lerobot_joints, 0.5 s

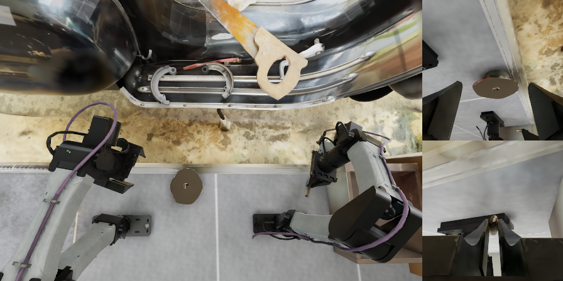R joints -29 97 57 -67 5 -9, 142 -381 56, -29 7 -95, -34 -94 3, 12. L joints -10 74 60 -75 0 -80, 186 210 136, 0 0 -100, 94 -35 0, 87. Camera 146 -1 824, 19 -4 -98, -1 -100 4
{"right_j1.pos": -29.3, "right_j2.pos": 97.1, "right_j3.pos": 56.8, "right_j4.pos": -66.7, "right_j5.pos": 4.6, "right_j6.pos": -8.8, "right_grip.pos": 14, "left_j1.pos": -9.9, "left_j2.pos": 74.5, "left_j3.pos": 59.7, "left_j4.pos": -75.3, "left_j5.pos": 0.1, "left_j6.pos": -79.6, "left_grip.pos": 100}

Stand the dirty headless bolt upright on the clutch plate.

{"right_j1.pos": -27.0, "right_j2.pos": 94.4, "right_j3.pos": 55.2, "right_j4.pos": -66.4, "right_j5.pos": 3.1, "right_j6.pos": -7.6, "right_grip.pos": 0, "left_j1.pos": -9.9, "left_j2.pos": 74.5, "left_j3.pos": 59.7, "left_j4.pos": -75.3, "left_j5.pos": 0.1, "left_j6.pos": -79.6, "left_grip.pos": 100}
